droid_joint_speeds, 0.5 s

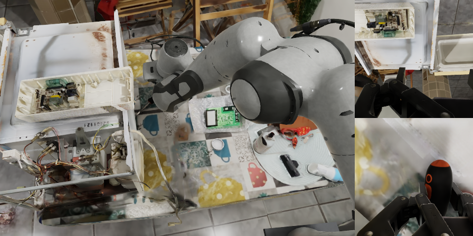R joints 23 69 5 -83 -12 166 -101, 638 -11 20, 20 12 -97, -68 -70 -23, 37. L joints 3 -62 8 -161 2 127 6, 352 402 582, 49 -2 -87, 0 100 -2, 89. Camera 65 10 904, 45 -8 -89, -9 -100 4

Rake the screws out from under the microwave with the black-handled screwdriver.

[0.08, -0.02, -0.09, -0.02, -0.01, 0.03, 0.07, 1.00, 0.00, 0.00, 0.00, 0.00, 0.00, 0.00, 0.00, 0.00]
